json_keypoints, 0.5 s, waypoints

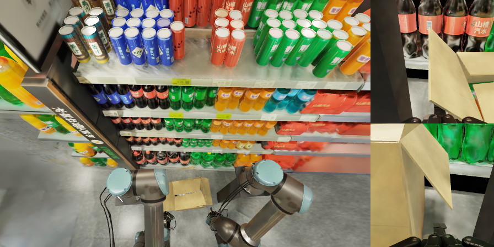R -108 -184 203, 85 13 -50, 15 -99 0, 1. L -93 206 349, 84 2 -55, 3 -100 1, 0. Camera -155 48 2001, 45 -3 -89, -6 -100 0
{"right": {"points": [-210.1, -200.0, 263.7, -109.2, -174.2, 203.1, -106.1, -194.6, 203.1]}, "left": {"points": [-193.2, 203.5, 415.4, -92.7, 196.4, 349.5, -93.3, 216.4, 349.4]}}

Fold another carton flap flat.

{"right": {"points": [-207.4, -200.2, 261.9, -106.2, -174.3, 202.0, -103.1, -194.1, 202.0]}, "left": {"points": [-171.1, 101.2, 468.9, -83.3, 91.8, 387.0, -83.5, 111.8, 386.9]}}
